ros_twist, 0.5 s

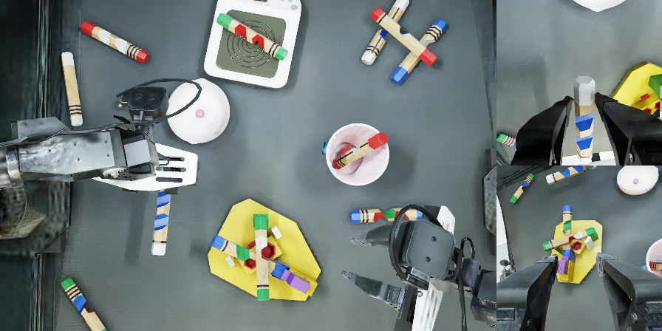R -69 -105 255, 11 78 -61, 91 -33 -26, 38. L 31 173 118, -9 -5 -99, -6 -100 6, 21. Camera 7 -5 863, 7 6 -100, 0 -100 -6

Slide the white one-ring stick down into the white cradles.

right_twist: {linear: {x: -0.007, y: 0.105, z: 0.006}, angular: {x: -0.10, y: 0.29, z: -0.61}}
right_gripper: {position: 0.038}
left_twist: {linear: {x: 0.012, y: -0.080, z: 0.094}, angular: {x: -0.06, y: 0.13, z: 0.52}}
left_gripper: {position: 0.000}
